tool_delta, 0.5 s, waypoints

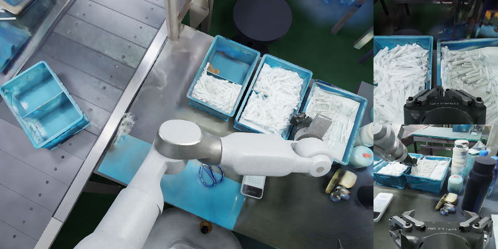R 469 816 -114, 12 55 83, 99 2 -15, 102. L 409 922 295, 30 71 64, 91 0 -42, 4. Camera 990, 0 97 26, 100 0 0

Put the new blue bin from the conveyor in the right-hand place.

L505500493500500500515
